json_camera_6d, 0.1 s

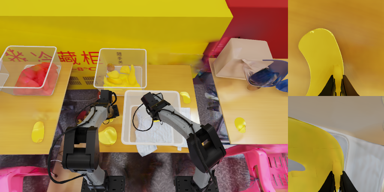R 116 87 894, 32 4 95, 90 -33 -29, 8. L -190 106 931, 0 19 98, 96 -26 5, 9. Camera 850, 2 -47 -88
{"right": {"position": [0.116, 0.087, 0.894], "rotation": [-0.304, -0.942, 0.143, 0.897, -0.333, -0.292], "gripper": 0.008}, "left": {"position": [-0.190, 0.106, 0.931], "rotation": [-0.263, -0.947, 0.187, 0.965, -0.257, 0.054], "gripper": 0.009}}

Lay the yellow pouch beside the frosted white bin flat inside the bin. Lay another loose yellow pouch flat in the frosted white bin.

{"right": {"position": [0.127, 0.105, 0.911], "rotation": [-0.322, -0.922, 0.216, 0.868, -0.379, -0.321], "gripper": 0.004}, "left": {"position": [-0.189, 0.114, 0.936], "rotation": [-0.264, -0.939, 0.220, 0.964, -0.259, 0.053], "gripper": 0.004}}
